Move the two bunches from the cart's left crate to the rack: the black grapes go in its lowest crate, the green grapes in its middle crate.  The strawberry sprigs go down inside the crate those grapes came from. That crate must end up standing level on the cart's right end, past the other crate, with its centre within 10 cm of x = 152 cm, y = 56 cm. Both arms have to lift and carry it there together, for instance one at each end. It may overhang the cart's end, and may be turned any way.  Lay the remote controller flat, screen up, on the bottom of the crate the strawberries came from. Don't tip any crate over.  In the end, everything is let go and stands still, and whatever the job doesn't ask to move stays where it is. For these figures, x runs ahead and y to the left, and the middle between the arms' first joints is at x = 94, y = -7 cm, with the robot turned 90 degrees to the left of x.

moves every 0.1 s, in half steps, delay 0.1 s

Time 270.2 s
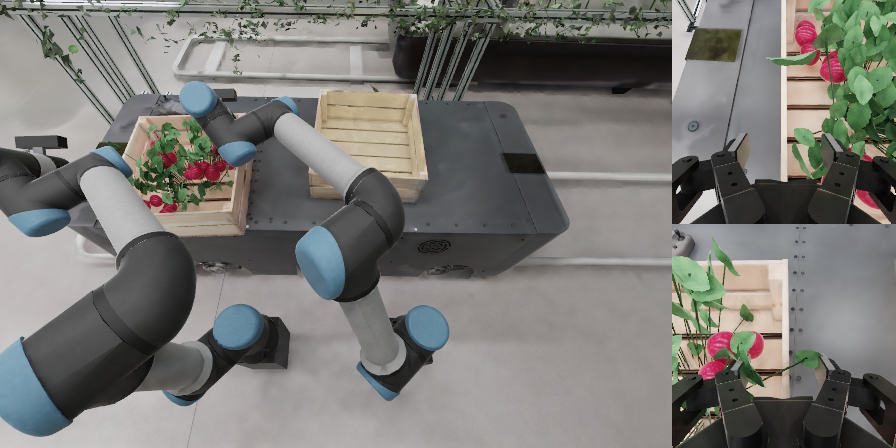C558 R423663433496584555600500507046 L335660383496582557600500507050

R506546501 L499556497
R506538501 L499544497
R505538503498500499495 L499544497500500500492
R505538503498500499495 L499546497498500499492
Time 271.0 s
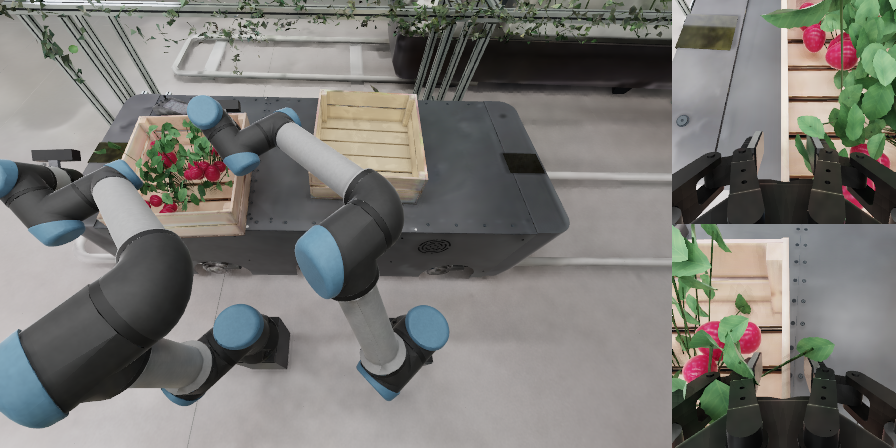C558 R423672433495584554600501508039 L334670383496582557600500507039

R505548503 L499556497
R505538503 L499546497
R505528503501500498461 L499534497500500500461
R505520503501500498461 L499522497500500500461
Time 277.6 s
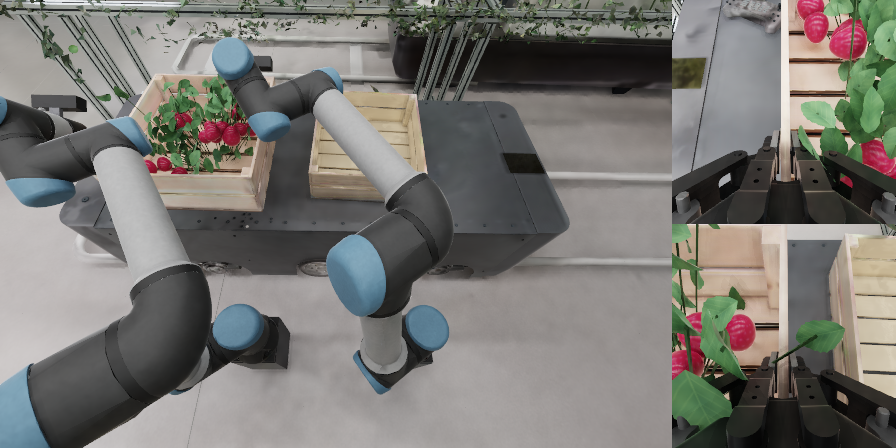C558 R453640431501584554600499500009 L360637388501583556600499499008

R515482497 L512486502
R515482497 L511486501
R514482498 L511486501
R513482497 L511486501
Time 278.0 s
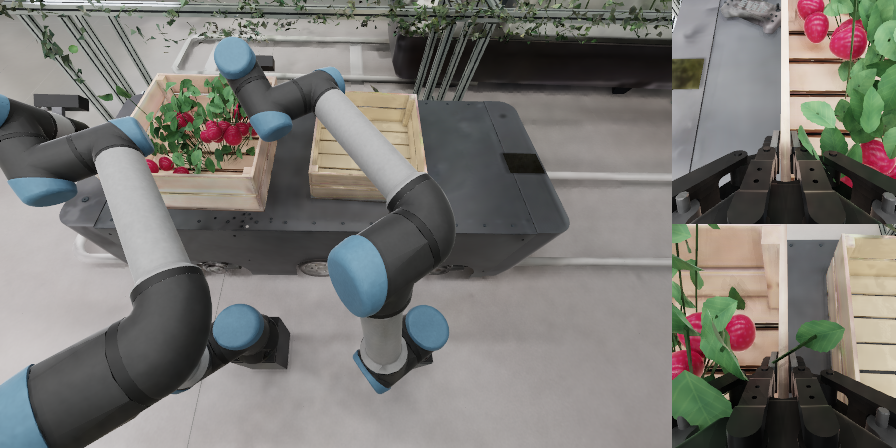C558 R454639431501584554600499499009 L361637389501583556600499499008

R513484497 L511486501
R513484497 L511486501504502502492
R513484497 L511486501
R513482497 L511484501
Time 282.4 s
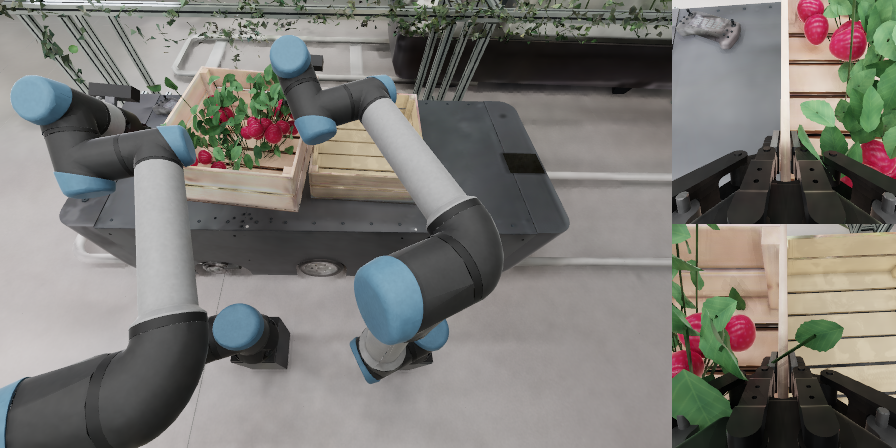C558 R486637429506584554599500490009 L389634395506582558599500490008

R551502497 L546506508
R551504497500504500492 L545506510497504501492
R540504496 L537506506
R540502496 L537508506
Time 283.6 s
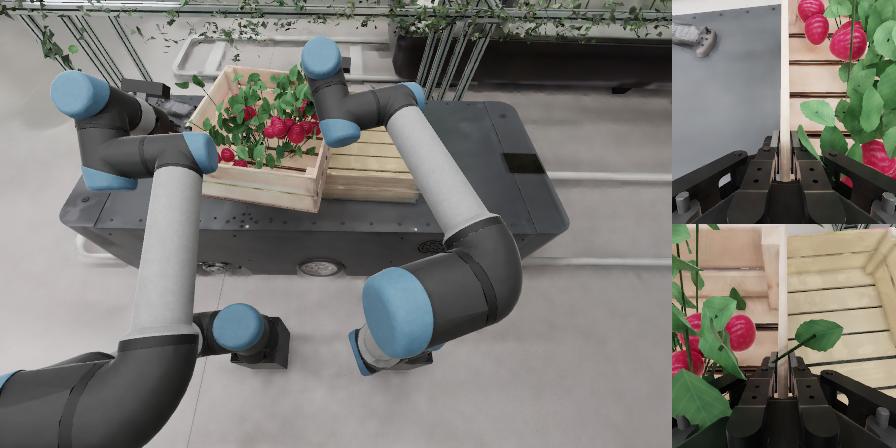C558 R502637428508584554599500485009 L404634399509582557599500485008

R540504496500504500492 L537506508
R542502497 L537508506499504502492
R545502496500504500492 L539508507
R547502497 L544508507499504502492
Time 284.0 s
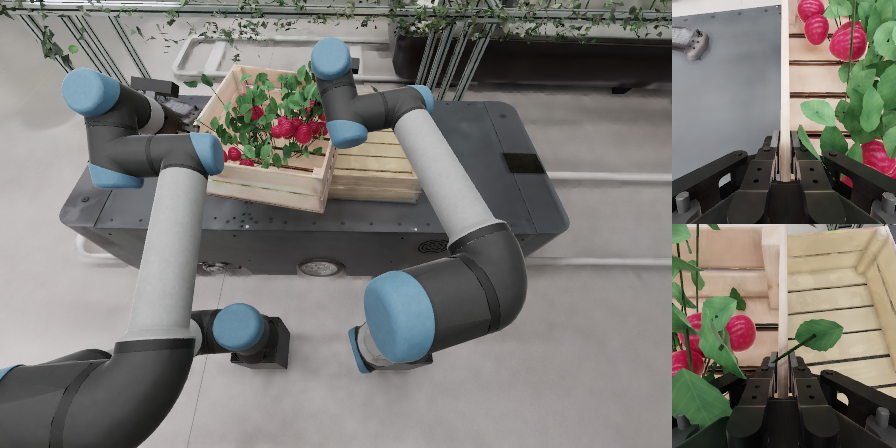C558 R507637428509584553599500484009 L409634400510582557599500483008

R549502496500504500492 L546506508
R549502496 L546506508498504499492
R549504496500504500492 L546506508
R549504496500504500492 L546506508498504499492
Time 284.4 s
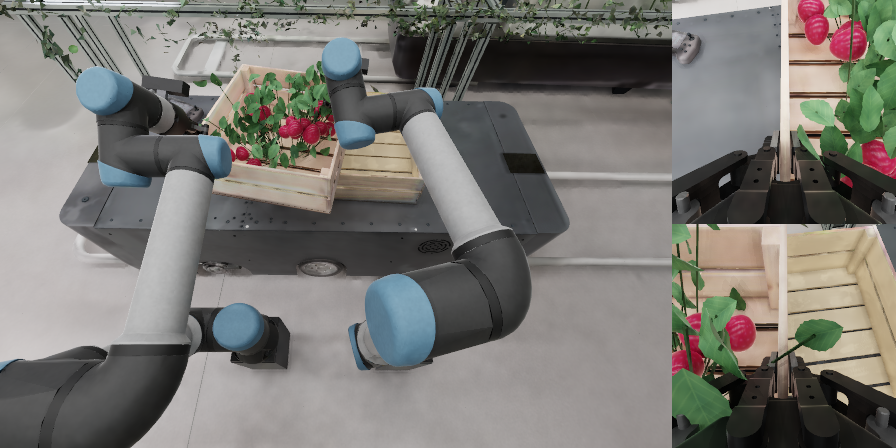C558 R513637427510584553598500482009 L414634402510582557598500482008

R539504498 L537508508
R539504498501504498492 L537508508
R540502496 L537508506499504502492
R545502496500504500492 L541508508
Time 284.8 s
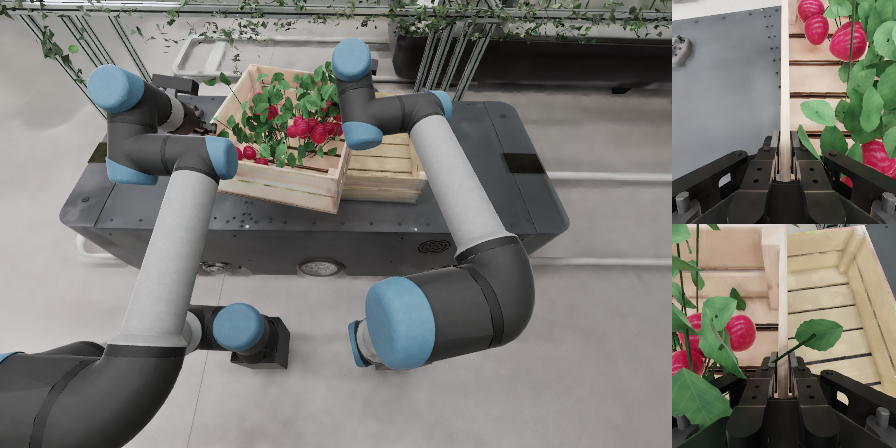C558 R518637427511584553598500480009 L419634403511582556598500480008

R547502497 L543506509500504500492
R549502496500504500492 L546506508
R549504496 L546506508498504499492
R549504496500504500492 L547506509
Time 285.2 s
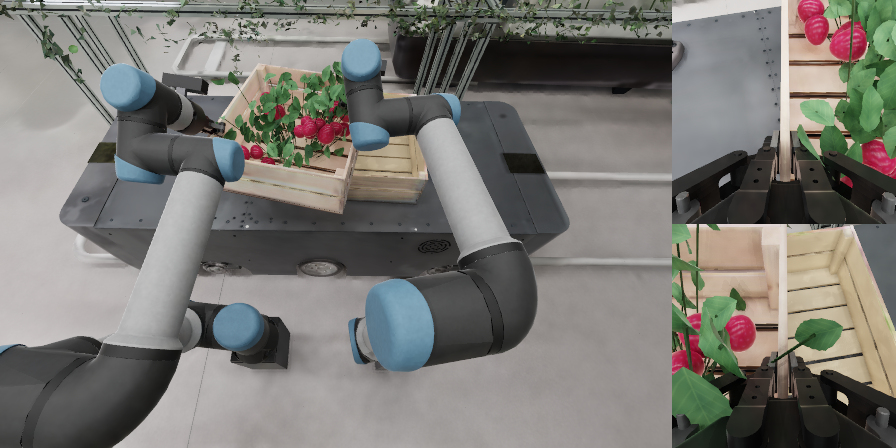C558 R525637426512584553598500479009 L425634404513582556598500479008

R549504496 L546506510499504502492
R539502498 L537506508
R539502498502504501492 L537506508499504502492
R539502498 L537506508
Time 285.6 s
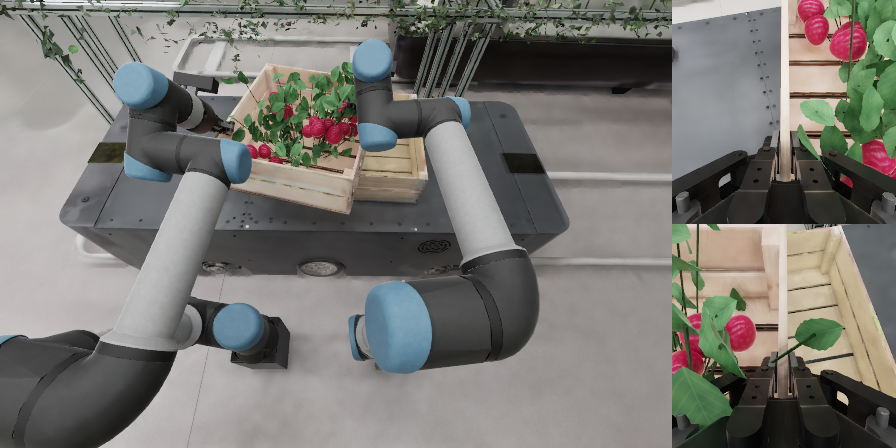C558 R530637426512584553597500477009 L429634405513582556597500477008

R544502498502504501492 L540506509500504500492
R547502497 L545506510
R549502496500504500492 L546506510498504499492
R549502496 L546508510
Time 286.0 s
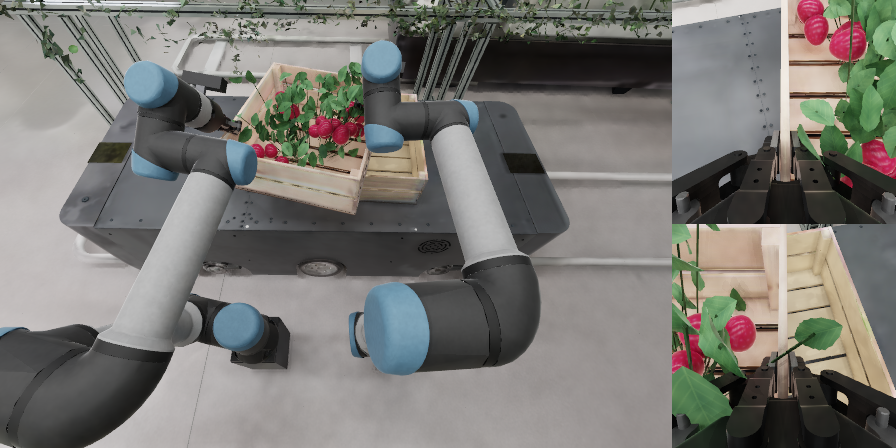C558 R535637426513584553597500476009 L434634406514581556597500476008

R549504496500504500492 L546508510497504501492
R549504496 L545506512
R539504498500504500492 L537506510
R539502498 L537504510499504502492
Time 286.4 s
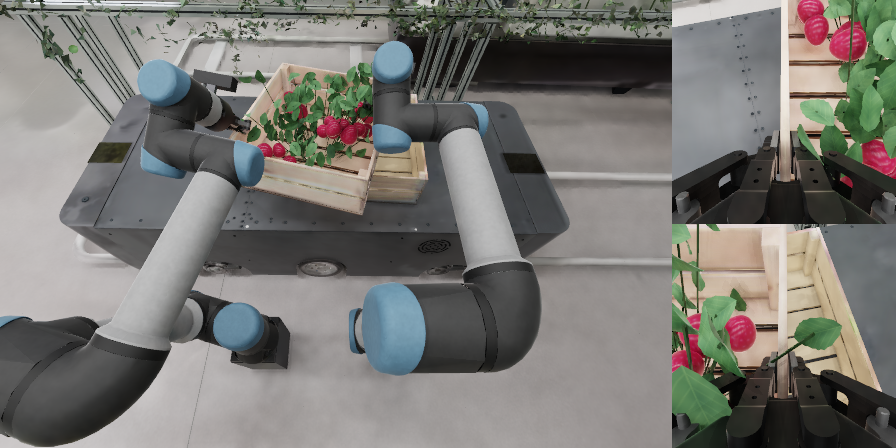C558 R541637425514584553597500474009 L440634407515582556597500474008

R541502499500504500492 L538504509
R544502498 L542504510500504500492
R547502497500504500492 L544504511
R549502496 L545504512500504500492
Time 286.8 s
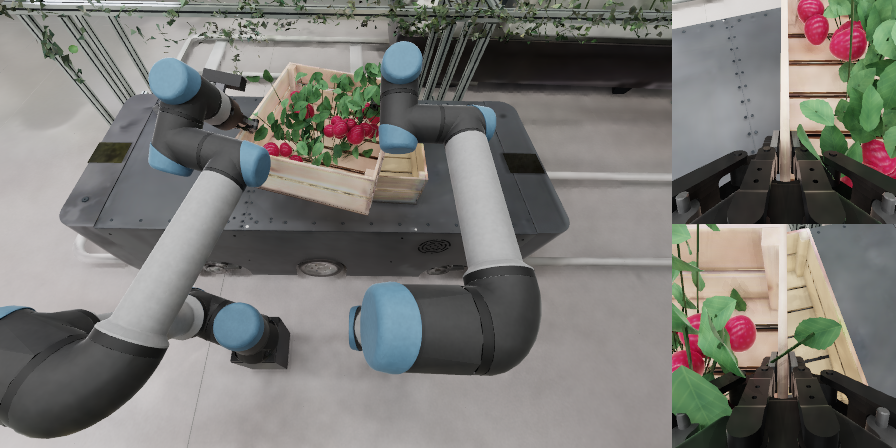C558 R546637425515584552596500473009 L444634409516582555596500473008

R549502496500506500492 L547504513
R549504496 L548504511499504502492
R551504497 L548504511499504502492
R540504496 L538504509
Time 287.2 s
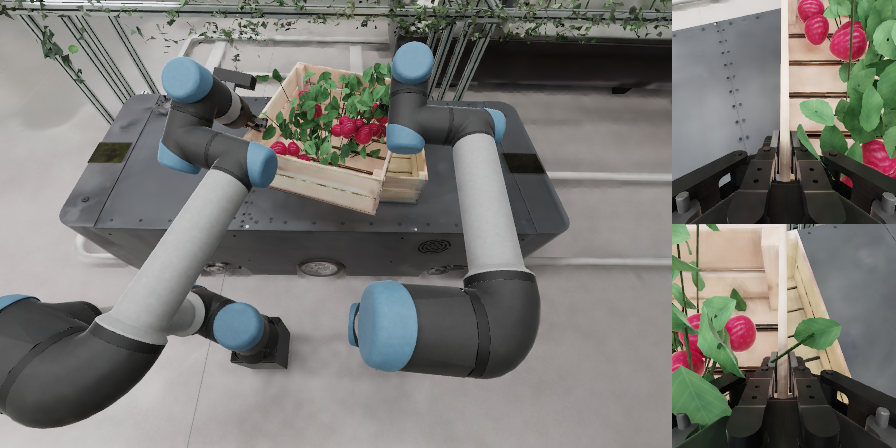C558 R551637425516584552596500471009 L450635410517582555596500471008

R539504498500504500492 L538504509500504500492
R539502498 L537504510
R544502498 L542504510500504500492
R547502497500504500492 L545502512
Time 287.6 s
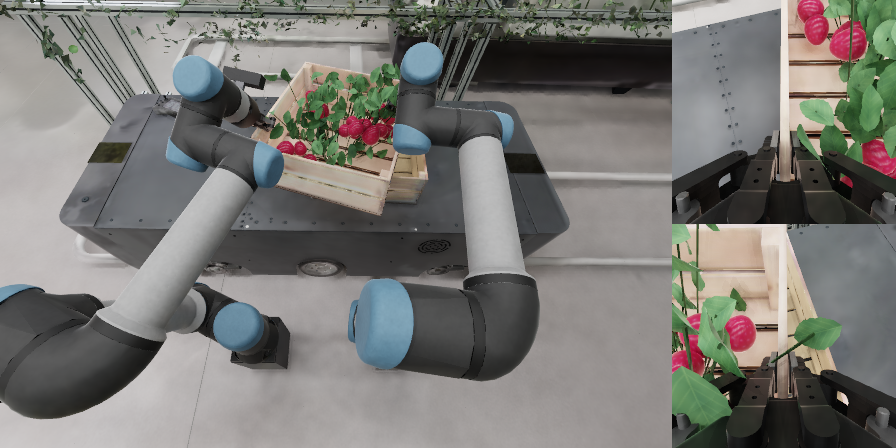C558 R556637424517584552595500470009 L455635411518582555595500469008

R549502496 L547502513499504502492
R549502496500506500492 L547502513
R549504496 L547502513499504502492
R549504496 L548504511499504502492
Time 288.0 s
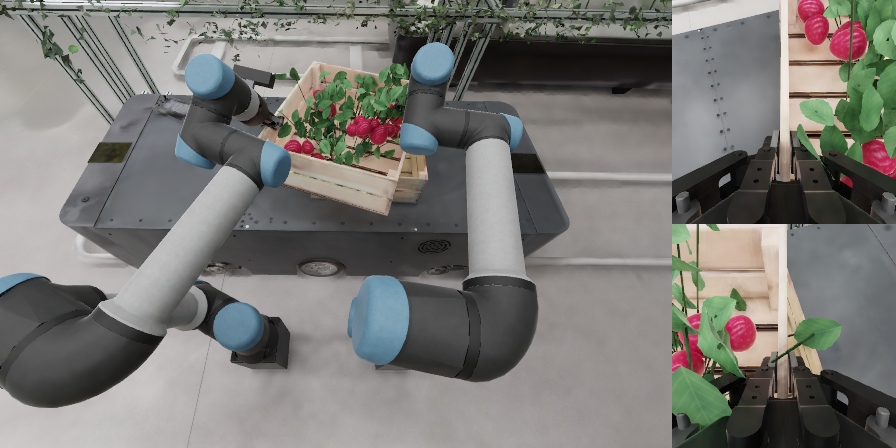C558 R562636424518584551595500468009 L460634413519582555595500468008

R539504498 L538504509
R539504498500504500492 L538504509500504500492
R541504499 L540504509
R544502498 L542504510500504500492
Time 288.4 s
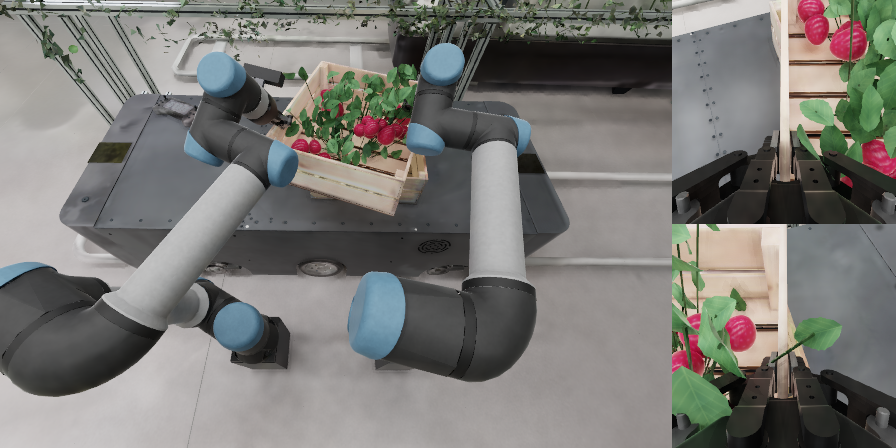C558 R567637423518584551594500466009 L465635414519582554594500466008

R547502497500504500492 L545504512
R548502498 L547504513500504500492
R549502496500504500492 L547504513499504502492
R549504496500504500492 L549502514
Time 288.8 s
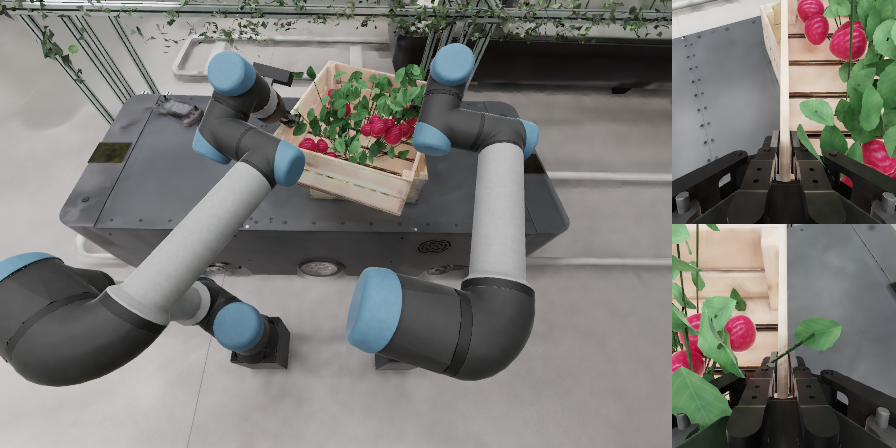C558 R574636423519584551594500465009 L471635415521582554593500465008

R549504496500506500492 L550502512499504502492
R539504498 L540502509
R539504498 L538504509500504500492
R539504498 L540504509
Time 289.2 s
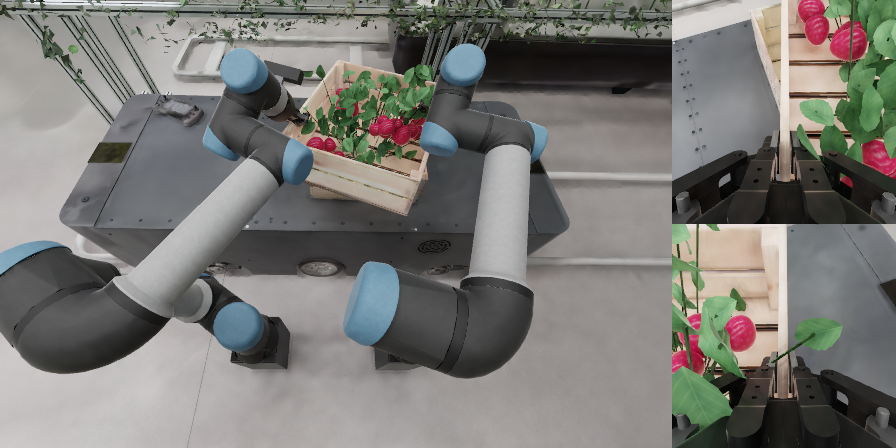C558 R579637423520584550593500463009 L476634416521582554593500463008

R544502498502504501492 L542504510498504499492
R547502497 L545504512
R548502498 L548504511499504502492
R548502498500504500492 L548504511
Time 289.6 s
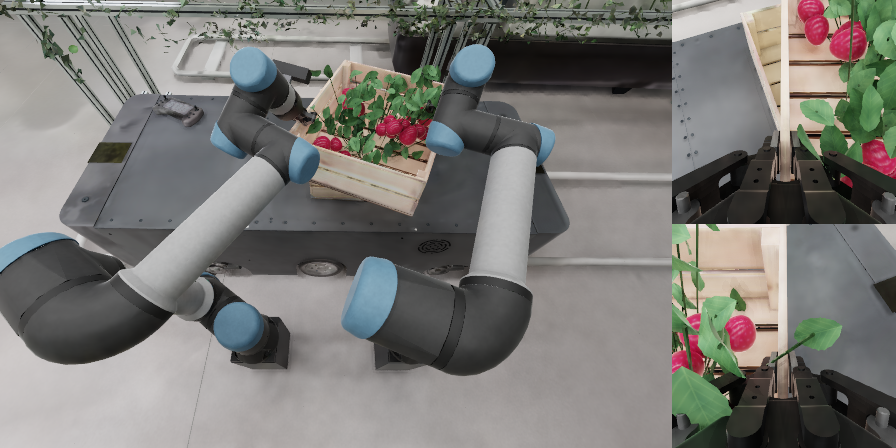C558 R584637422521584550592500462009 L481634418522582553592499462008

R548502498 L548504511499504502492
R548502498500504500492 L548504511
R539502498 L540504509500504500492
R538502500 L540504509
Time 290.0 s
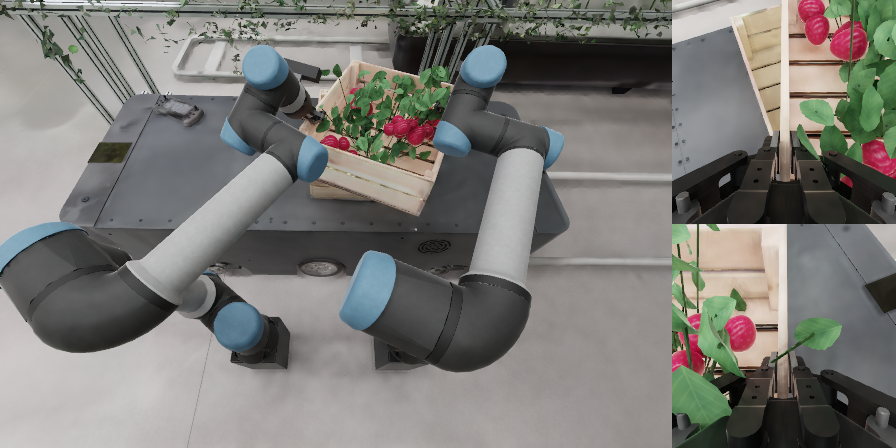C558 R589637421522584550592500460009 L487635419523582553592500460008

R540502501500504500492 L540504509500504500492
R543502500 L544504511
R546502501 L545502512500504500492
R547502500500504500492 L547502513
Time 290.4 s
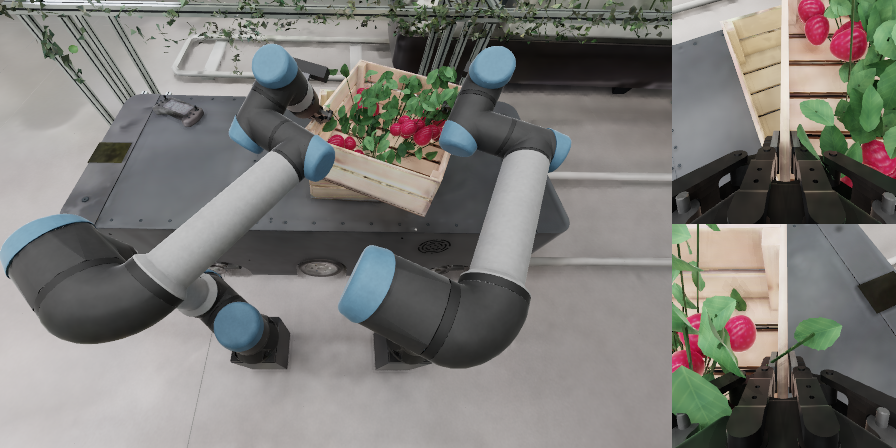C558 R594637421523584549591500459009 L492635420524582552591500459008

R549500501 L550502512499504502492
R549500501502504501492 L550502512499504502492
R549500501 L550502512
R539500502502504501492 L540502509500504500492
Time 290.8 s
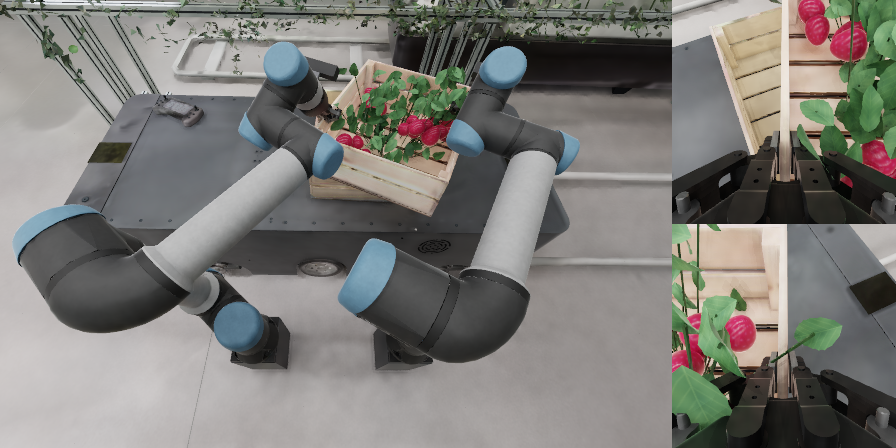C558 R601637420523584549590500457009 L498635422525582552590500457008

R539500502 L540504509
R539500502 L540504509500504500492
R542500501500504500492 L544504511
R546500501 L546504510499504502492
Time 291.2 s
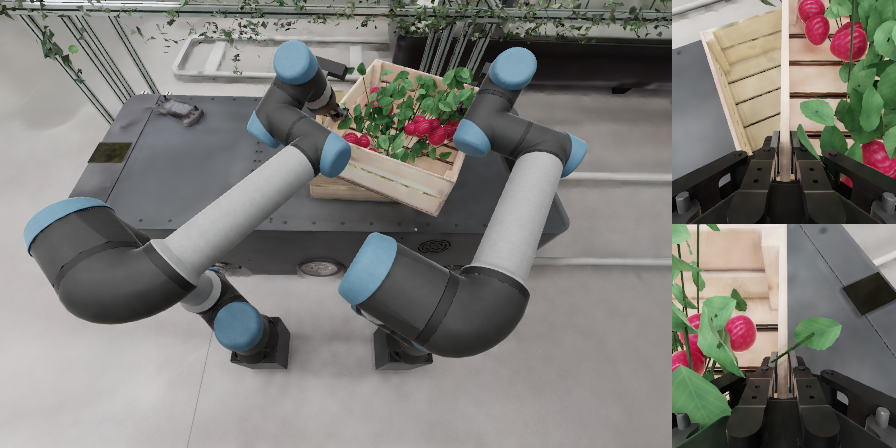C558 R605637420524584549590500456009 L502635423526582552590500456008

R546500501 L548502511
R549500501500504500492 L550502512499504502492
R549500501 L550504512500504500492
R549500501500504500492 L550504512500506500492
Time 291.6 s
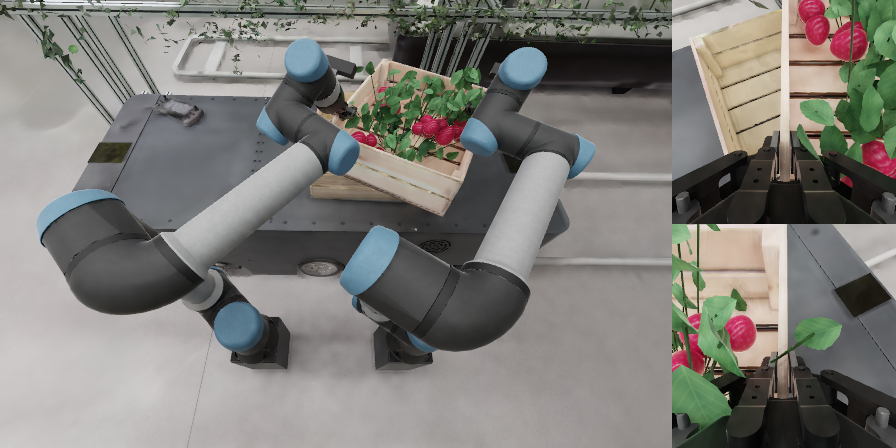C558 R610637420525584548589500454009 L508634424526582551589500454008

R539500502 L540504509
R539502502 L540504509
R540502501500504500492 L540504509
R543502500 L545504510499504502492
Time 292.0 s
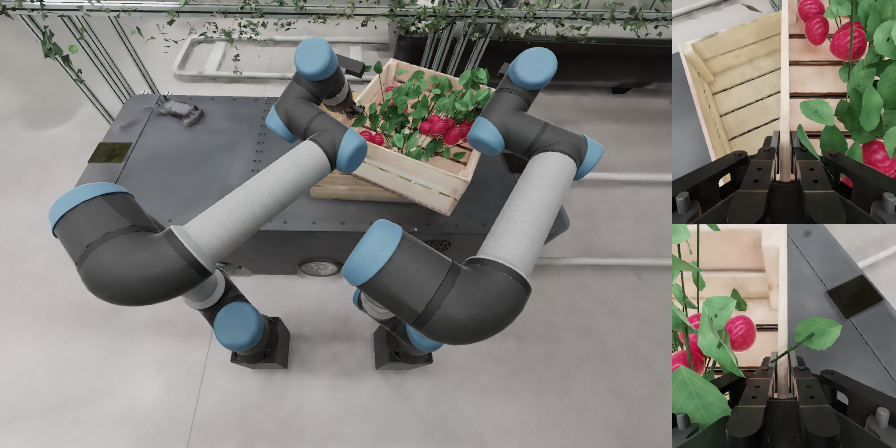C558 R615637420526584548588500453009 L513635425527582551588500453008

R545502501 L546504510
R547500500500504500492 L548504511
R546500501 L548504511499504502492
R549500501502504501492 L548504511
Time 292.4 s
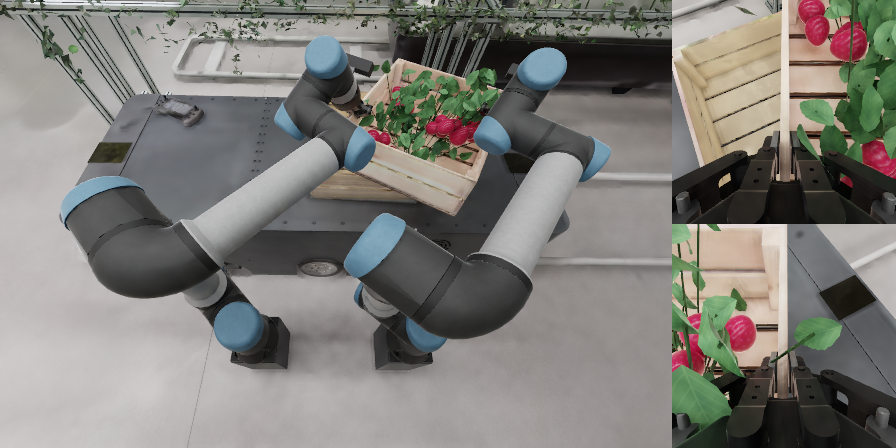C558 R621637419526584547587500451009 L518635427528582550587500452008

R549500501 L549504510500504500492
R539500502 L540504509
R539500502500504500492 L540504509500504500492
R539500502 L540504509
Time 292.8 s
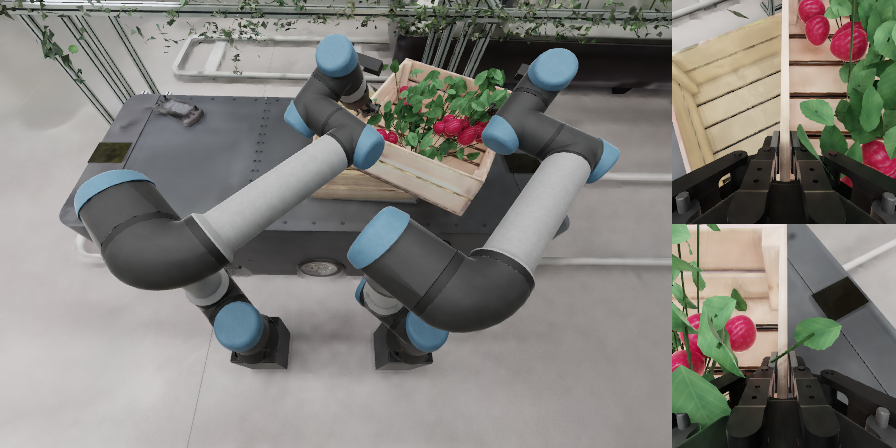C558 R626637419527584547587500450009 L524635428529582550587500450008

R542500501 L545504510499504502492
R545500501501504498492 L546504510
R547500500 L549504510499504502492
R549500501500504500492 L549504510
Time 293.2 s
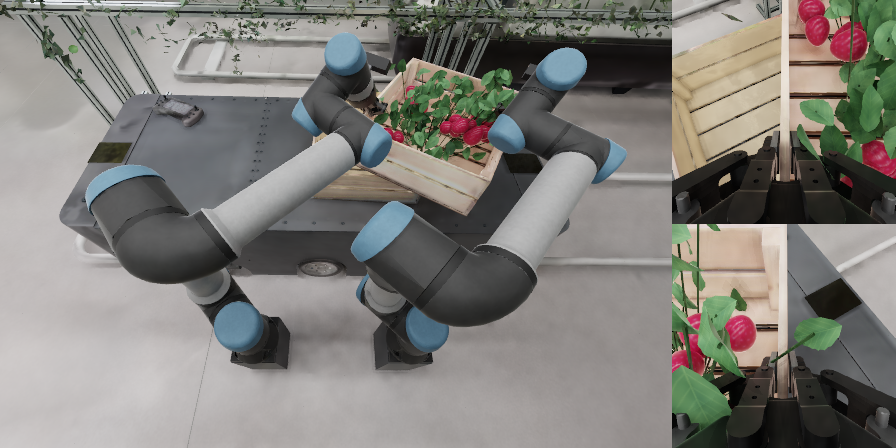C558 R631637418528584546586500449009 L529634429530582549586500449008

R549500501 L551504510500504500492
R548500502502504501492 L551504510500504500492
R539502502 L540504509
R539502502 L540504509500504500492
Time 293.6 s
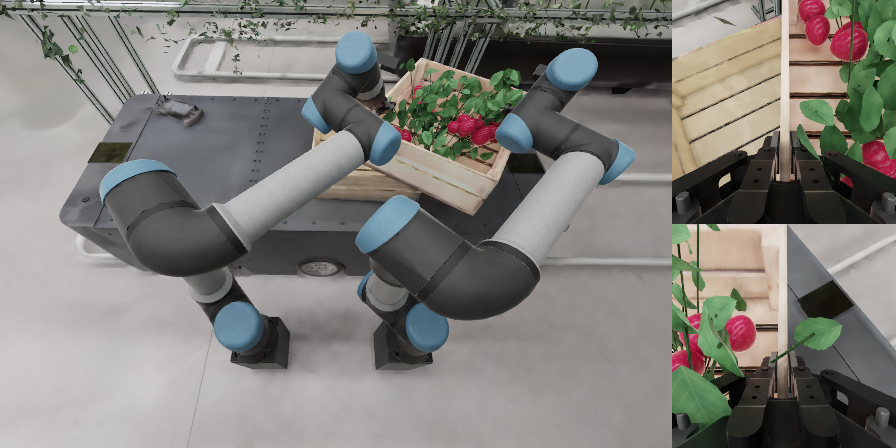C558 R636637418529584546585500447009 L535634431530582549585500447008

R539502502500504500492 L540504509
R542500501 L545504510499504502492
R545500501 L546504510
R546500501500504500492 L549504510499504502492
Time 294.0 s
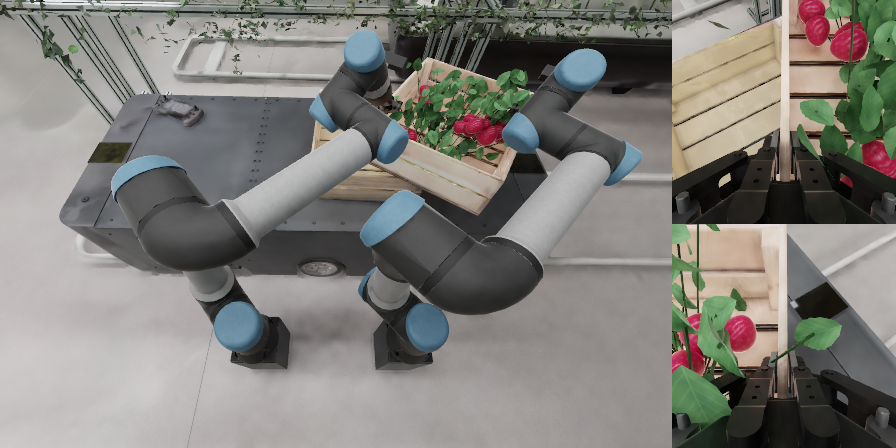C558 R641637418529584545584500446009 L539634432531582549584500446008

R547500500 L549504510499506502492
R549500501 L551506510
R549502501502504501492 L551506510
R539502502 L541506508
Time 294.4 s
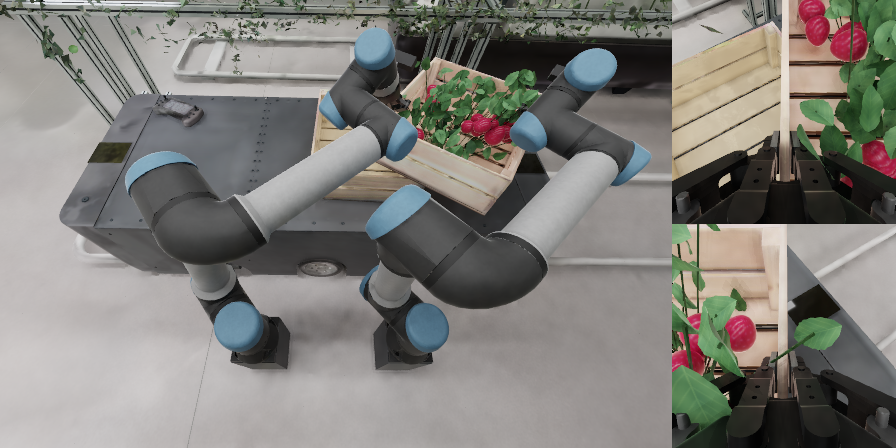C558 R646637417530584545583500444009 L545634433532582548583500445008

R538502501 L541506508499504502492
R539500502501504498492 L541506508
R542500501 L543506509500504500492
R544500502 L547506509
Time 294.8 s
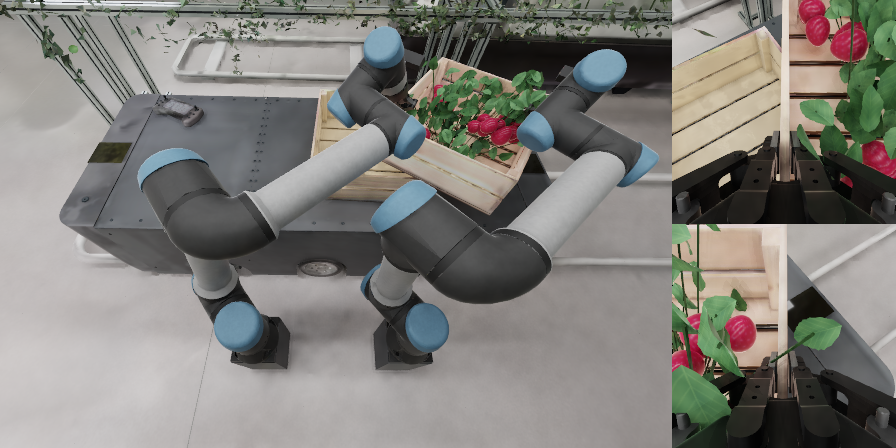C558 R651637417531584545582500443009 L550634434532582548583500444008

R546500501500504500492 L549506510500504500492
R546500501 L549504510499506502492
R549500501 L551504510
R549500501502504501492 L551504510
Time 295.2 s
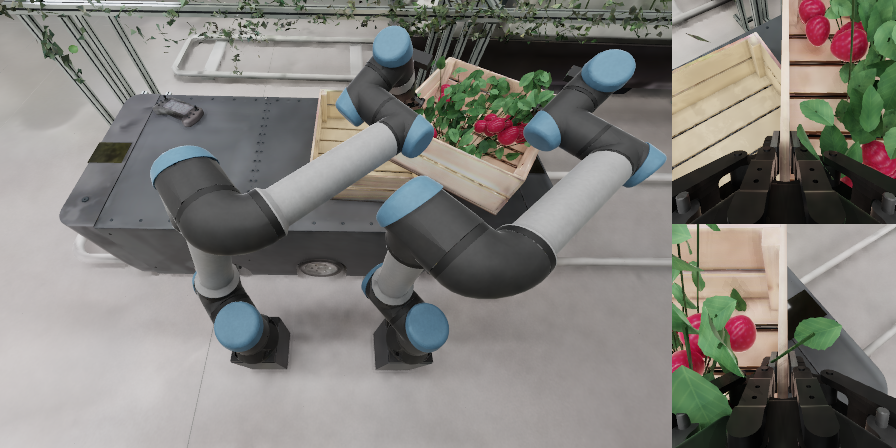C558 R657637417532584544581500442009 L556634436534582547581500442008

R539502502 L541506508
R538502501 L541506508499504502492
R539502502 L541506508
R542500501500502500492 L543506509500504500492
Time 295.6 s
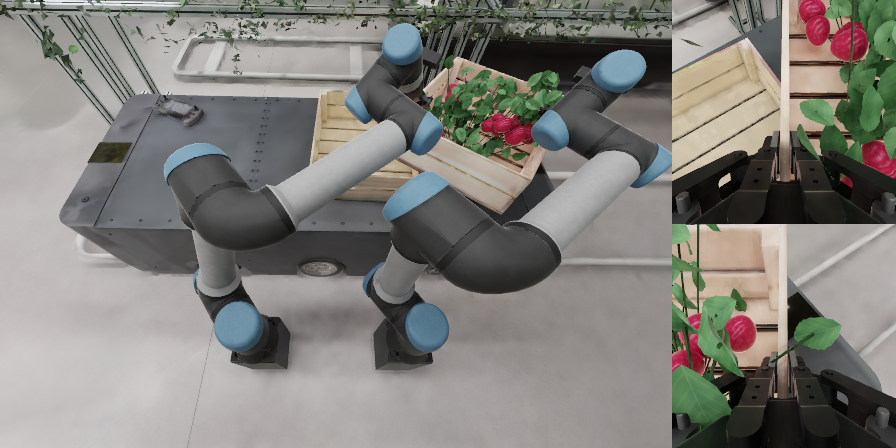C558 R662637416532584544580500440009 L561634437534582547581500441008

R544500502500504500492 L547506509
R546500501 L547506509500504500492
R546500501 L549506510499504502492
R547502500500504500492 L549506510499506502492
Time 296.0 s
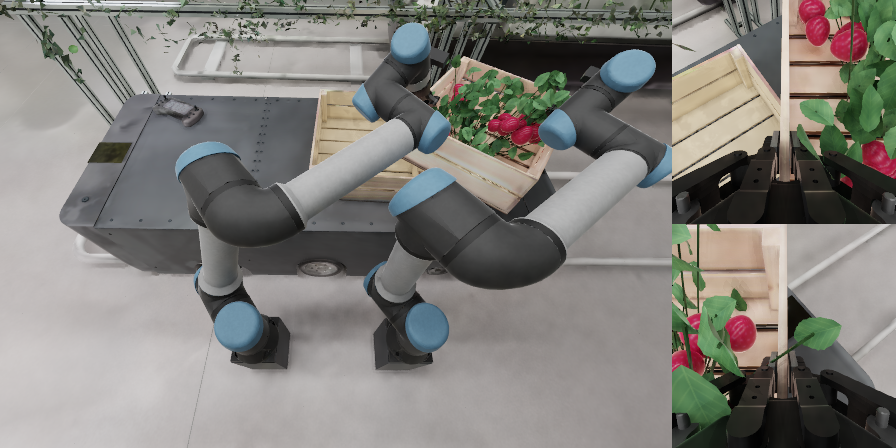C558 R666637416533584543580500439009 L566634438535581546580500440008

R547502500 L551506510
R538502501 L541506508
R538502501500504500492 L541506508
R539502502 L541506508497504501492
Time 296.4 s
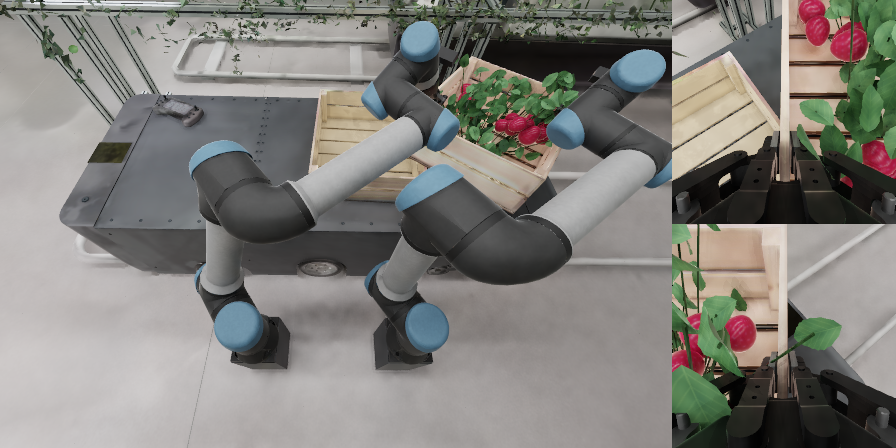C558 R671637416534584542579500438009 L571634440536582546579500438008

R542502501 L544506507
R545502501500504500492 L547506509499504502492
R546502501 L550506508499504502492
R547502500 L550506508
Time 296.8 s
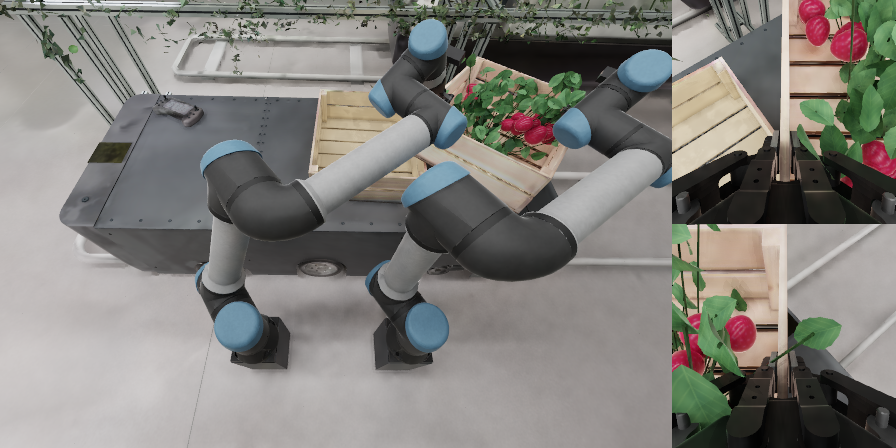C558 R676637415534584542578500437009 L577634441536582545578500437008

R547502500502504501492 L550506508499506502492
R547502500 L549506510
R538502501 L539506507
R538502501500504500492 L539506507
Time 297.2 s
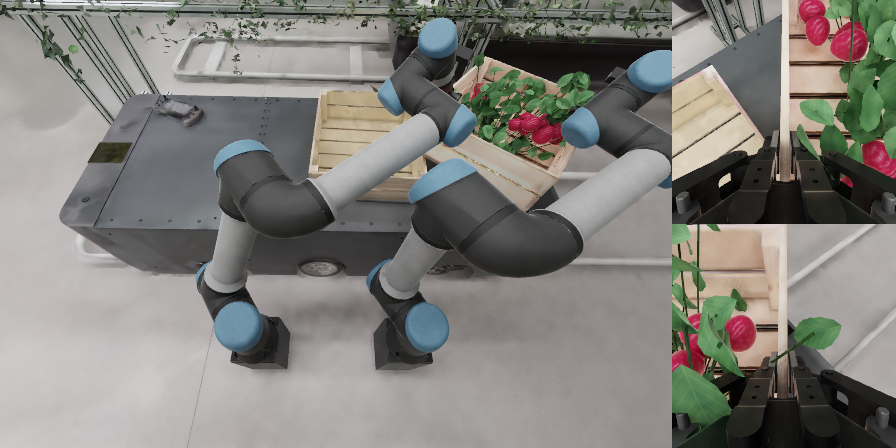C558 R681637415535584542577500436009 L582634442537582544577500436008

R538500501 L541508508499504502492
R542500501 L543508509
R545502501501504498492 L547508509500504500492
R545502501 L549508510
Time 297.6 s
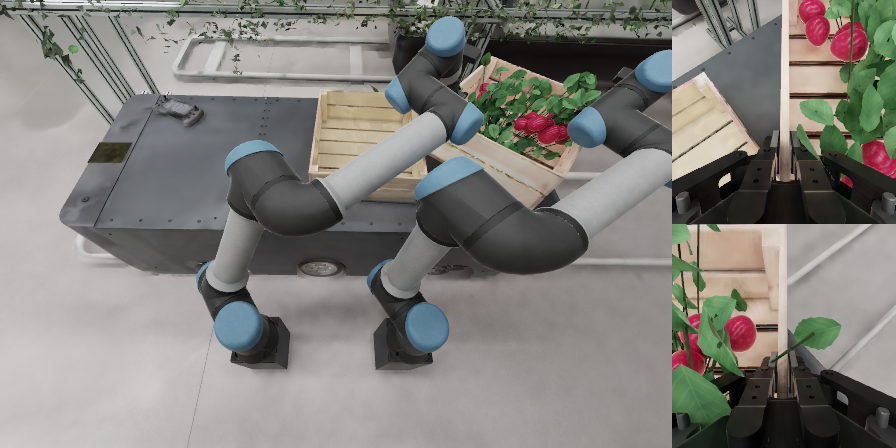C558 R686637415535584541576500435009 L587634443538582544576500435008

R547502500 L549506510500504500492
R547502500500504500492 L550506508499506502492
R547502500 L550506508
R538502501 L541506508
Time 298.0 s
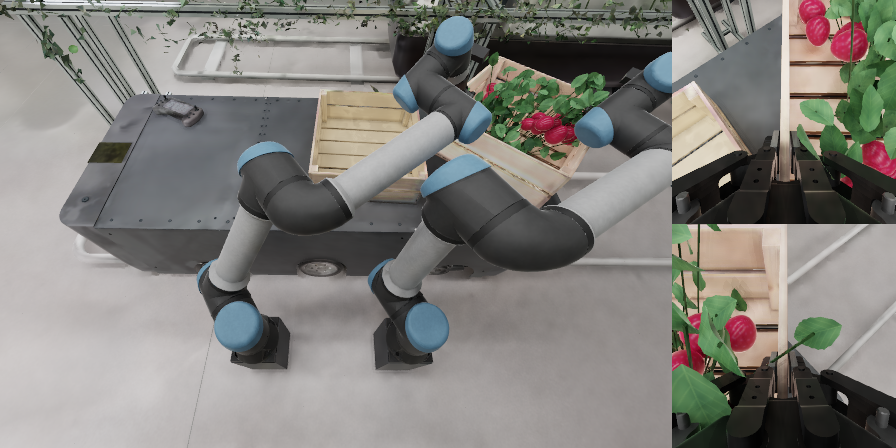C558 R691637414536584540575500433009 L593634445539582543575500434008

R538506501500504500492 L539512507
R538512501 L539516507499504502492
R538518501 L541522508
R540520501502504501492 L544526507
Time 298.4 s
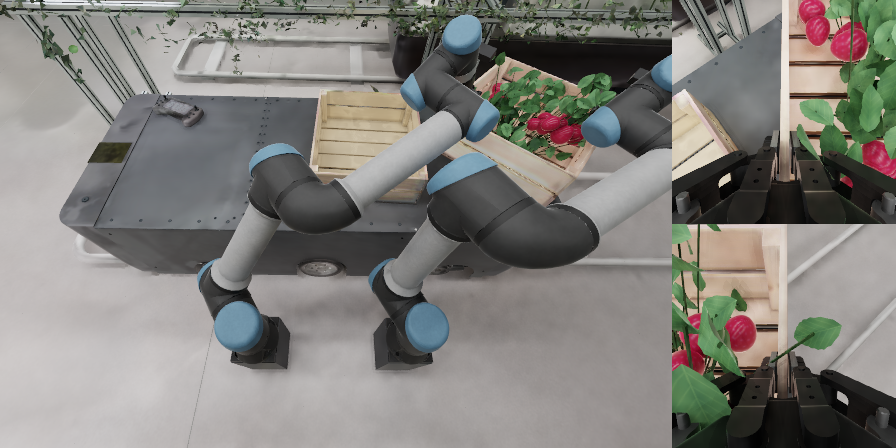C558 R695637414537584540574500432009 L597635446539582543574500433008

R542522501 L544528507499504502492
R542522501 L546528508
R542522501500504500492 L546528508499504502492
R538520501 L541526508
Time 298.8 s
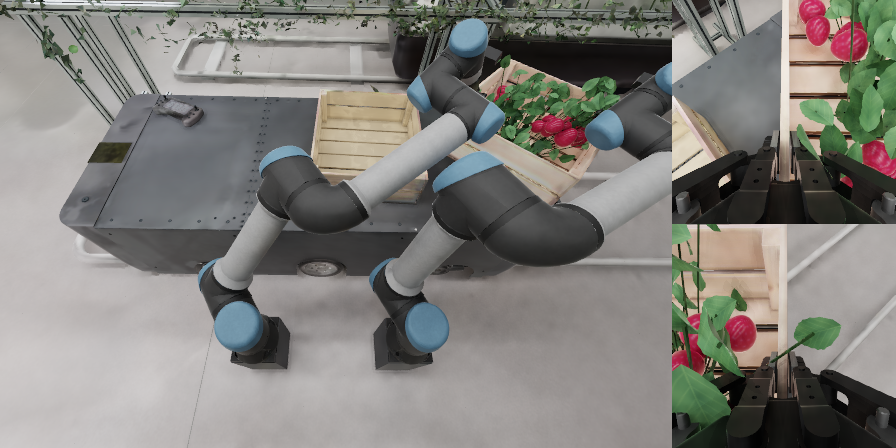C558 R700640414537584539573500431009 L603637447539582542573500432008

R530528502 L531534505
R521534504 L521540502
R514542503 L515548501
R510548503 L509552500
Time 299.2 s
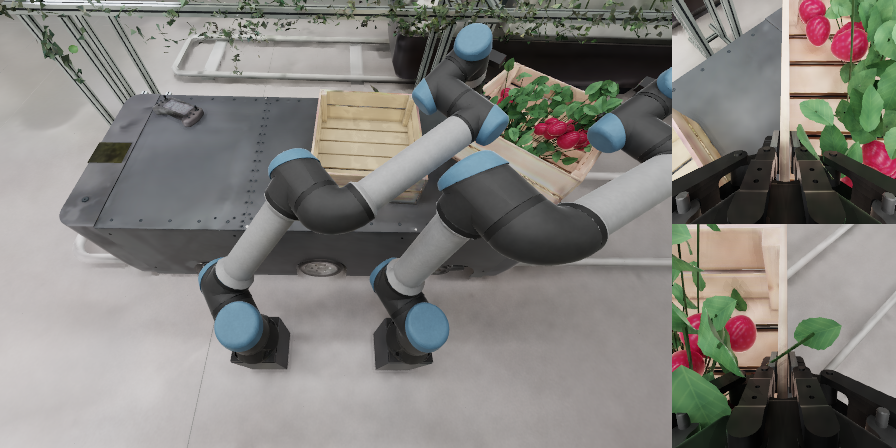C558 R703643414538584539572500431009 L606640448540582542572500431008

R507552504 L507558499
R505554503 L505558498
R505556503 L504556497500502500491
R505556503 L504556497
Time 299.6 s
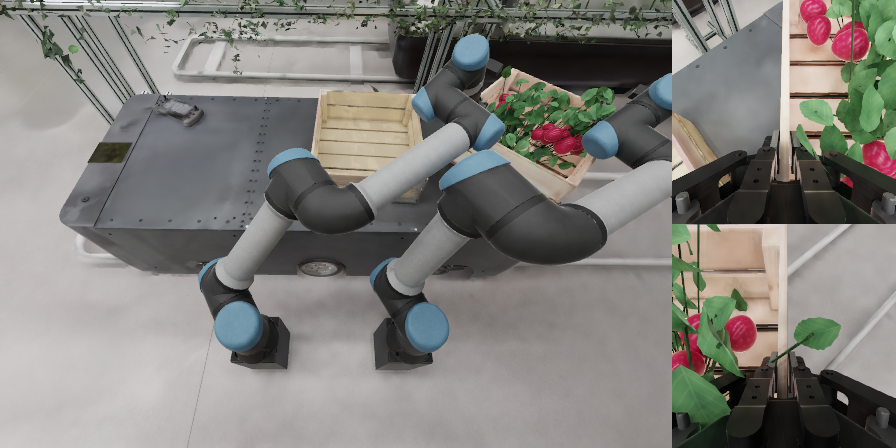C558 R704649414538584539572500430009 L607648448540582542572500431009

R503544504 L502544496
R503544504 L501544498
R501546503 L499544497
R500548504 L497546496
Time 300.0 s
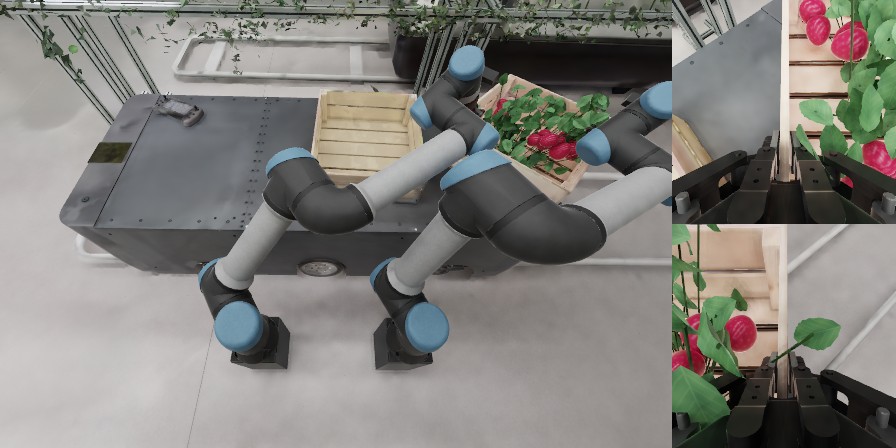C558 R704653414538584538572499430009 L608652448540581542572500430009

R498552504 L497550496
R498554504 L497552496
R498554504 L497552496
R498556504 L497552496
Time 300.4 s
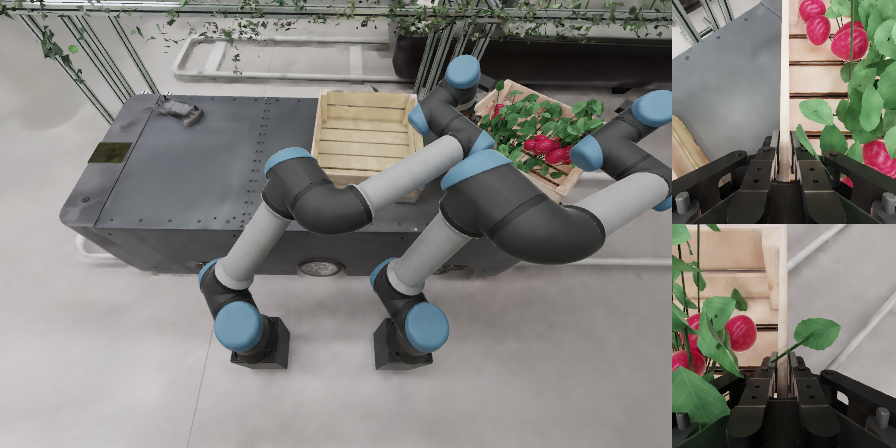C558 R704659414538584538572499430009 L608658448540581542572500430009

R498554504 L497552496
R498546504 L497544496
R498542504 L497542496
R498540504 L497540496
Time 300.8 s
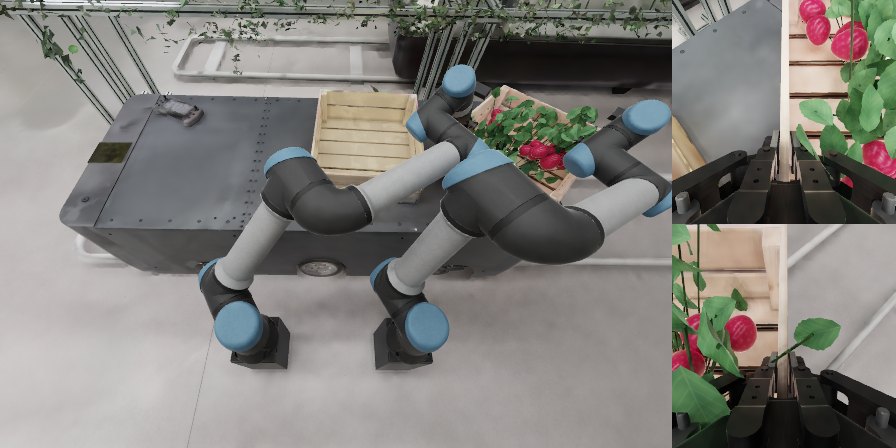C558 R704664414538584538572499430009 L608663448540581542572500430009

R500538504 L497538496
R500536504 L497538496
R498534504 L497536496
R498532504 L497534496
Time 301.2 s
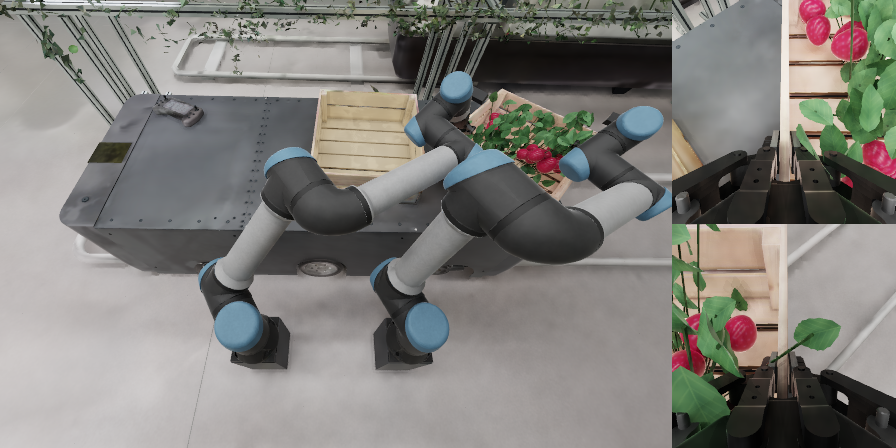C558 R704668414538584538572499430009 L608667448541581542572500430009

R498530504 L495532497
R498528504 L496530498
R498526504 L496528498
R498524504 L496526498
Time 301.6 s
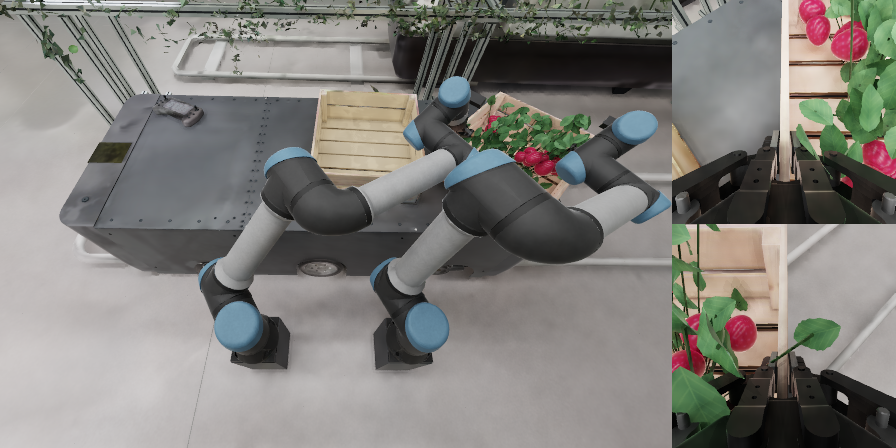C558 R704671414538584538572499430009 L608670448541581542572500430009

R498522504 L496524498
R498520504 L496524498
R498520504 L496524498
R500518504 L496522498
